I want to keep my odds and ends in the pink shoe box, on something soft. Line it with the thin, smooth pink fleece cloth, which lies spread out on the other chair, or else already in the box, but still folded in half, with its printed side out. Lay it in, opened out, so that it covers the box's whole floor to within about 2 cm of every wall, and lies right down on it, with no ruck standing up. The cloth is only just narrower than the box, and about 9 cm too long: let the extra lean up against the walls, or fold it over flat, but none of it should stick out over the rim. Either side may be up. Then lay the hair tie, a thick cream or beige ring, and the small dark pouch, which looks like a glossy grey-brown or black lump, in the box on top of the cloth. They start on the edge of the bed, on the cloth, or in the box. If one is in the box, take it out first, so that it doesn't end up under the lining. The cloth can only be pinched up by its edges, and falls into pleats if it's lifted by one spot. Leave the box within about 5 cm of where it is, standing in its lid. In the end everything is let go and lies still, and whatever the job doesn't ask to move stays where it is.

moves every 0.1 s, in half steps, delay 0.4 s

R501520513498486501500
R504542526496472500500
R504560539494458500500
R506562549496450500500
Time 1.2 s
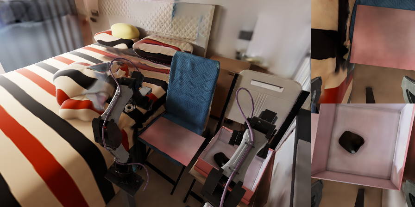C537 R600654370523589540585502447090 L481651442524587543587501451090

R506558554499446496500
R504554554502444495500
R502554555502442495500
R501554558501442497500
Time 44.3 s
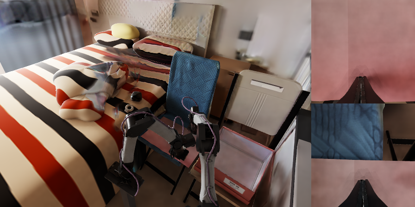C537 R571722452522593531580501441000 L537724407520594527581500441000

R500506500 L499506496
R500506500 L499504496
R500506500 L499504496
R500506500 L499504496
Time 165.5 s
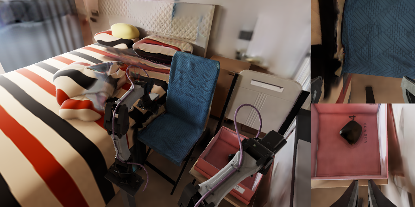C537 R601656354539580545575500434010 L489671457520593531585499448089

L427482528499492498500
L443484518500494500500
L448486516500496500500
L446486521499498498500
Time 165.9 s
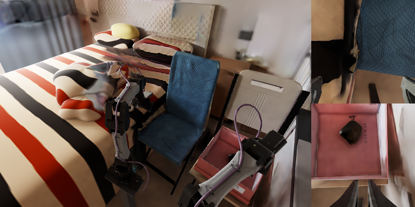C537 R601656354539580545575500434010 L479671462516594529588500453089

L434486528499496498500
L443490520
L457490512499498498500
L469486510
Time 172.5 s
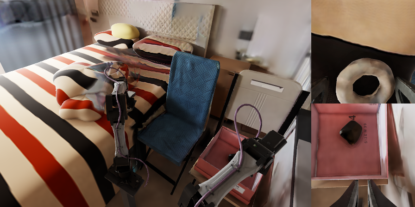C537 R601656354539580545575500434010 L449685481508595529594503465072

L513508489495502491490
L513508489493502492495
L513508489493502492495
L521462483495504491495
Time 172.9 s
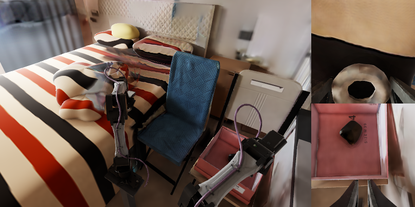C537 R601656354539580545575500434010 L449685482507595530594504465061

L530418478495504491505
L555410464495508493500
L571412451500510496500
L580434435499512496500
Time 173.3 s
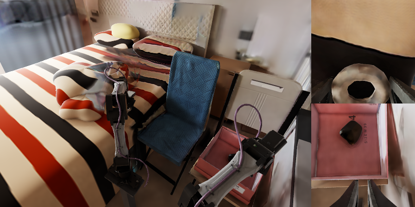C537 R601656354539580545575500434010 L449685482507595529594504465061

L578444429502512495500
L573450429507510495500
L572458431507510497500
L552460452509506496500
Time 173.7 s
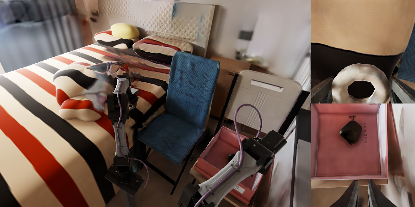C537 R601656354539580545575500434010 L457679480511596525592500460061

L551460461512506498500
L553464460514506497500
L566464453514508497500
L552460463516506496500
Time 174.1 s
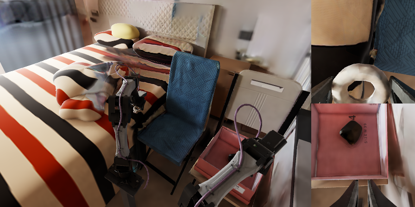C537 R601656354539580545575500434010 L471677470514597521588498453061

L549458466516506496500
L551462465516506496500
L563466457514508497500
L550464464514506497500
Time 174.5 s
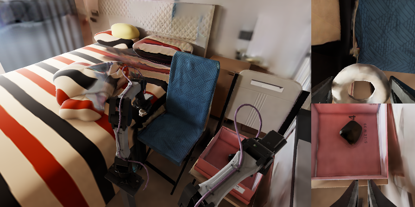C537 R601656354539580545575500434010 L481679463515597519585497448061

L549462466514504497500
L551464465516504496500
L559466458515506494500
L547464465513506495500
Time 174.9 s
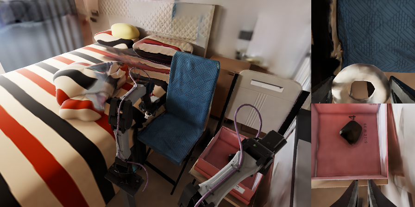C537 R601656354539580545575500434010 L492679457517597519582497442061

L546462469514504492500
L550464468514504492500
L562466461514506492500
L550464468512506493500
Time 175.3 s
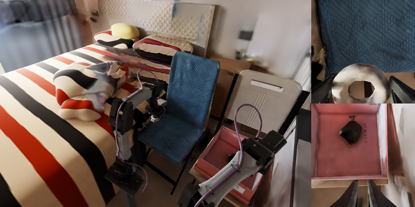C537 R601656354539580545575500434010 L502680450518597519578497437061

L547464471512504493500
L551466470512504493500
L562470466512506493500
L551470472510506492500
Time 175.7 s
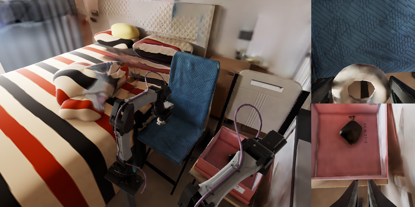C537 R601656354539580545575500434010 L512680444520596518574498433061

L552472478510504492500
L558474478510506492500
L571472473512508491500
L560468479511506489500
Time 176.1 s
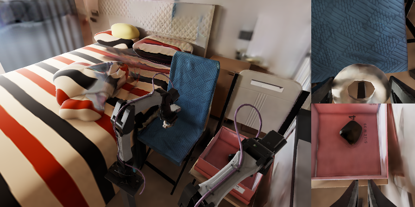C537 R601656354539580545575500434010 L520680438521596519571498429061

L559464481513504489500
L563464480513506489500
L576466475513508489500
L562466478510508488500
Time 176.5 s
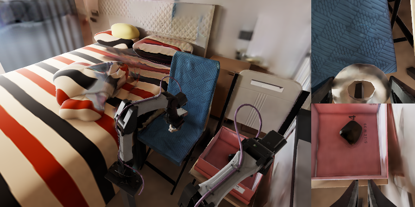C537 R601656354539580545575500434010 L531682430523596517565498424061

L560466479510506488500
L562464478510506488500
L577464472510508488500
L564466477510508488500
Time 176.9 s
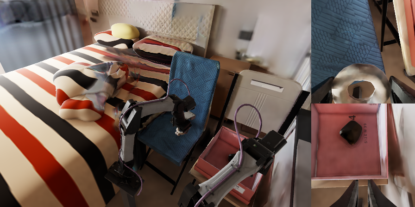C537 R601656354539580545575500434010 L541683424525595517560499420061

L562468478508506488500
L562466478509506486500
L577464472509510486500
L562464476509508486500
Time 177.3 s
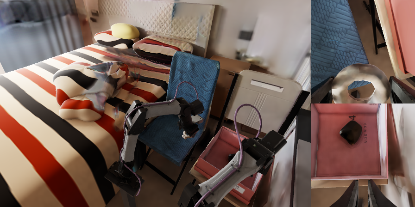C537 R601656354539580545575500434010 L550684418527595516555498417061

L563464476509508486500
L565464475509508486500
L580464469509512484500
L563466476508510486500
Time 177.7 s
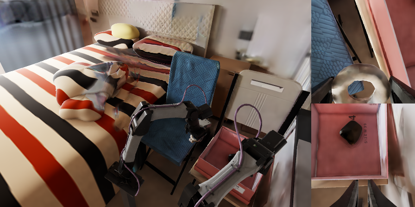C537 R601656354539580545575500434010 L560685413530594515550498413061

L562466476508510486500
L565464475508510486500
L580464467509512484500
L559466471508510488500
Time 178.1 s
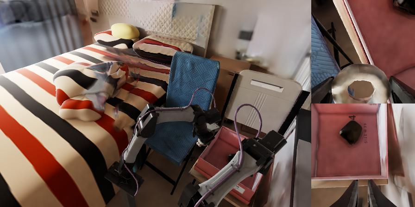C537 R601656354539580545575500434010 L570686406533593515544498410061

L556478472505510492500
L557484476505510492500
L568490472505512492500
L546490476504510494500
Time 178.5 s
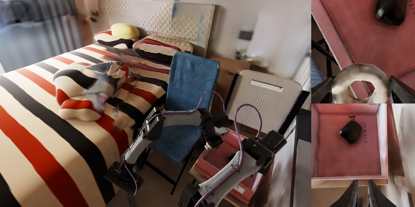C537 R601656354539580545575500434010 L580687402537592514539498408061

L535506480504508499500
L525518488503508503500
L534532489503508503500
L524520491503506501500
